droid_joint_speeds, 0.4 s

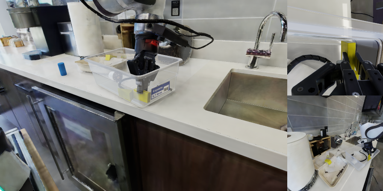R joints -11 5 4 -132 -14 115 -94, 406 -97 44, -39 -17 -90, -91 -6 40, 16. Camera 79 -456 273, 60 65 -46, 71 -70 -6

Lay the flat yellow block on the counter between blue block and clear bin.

[0.08, -0.11, 0.04, 0.40, 0.08, -0.51, -0.01, 0.99]
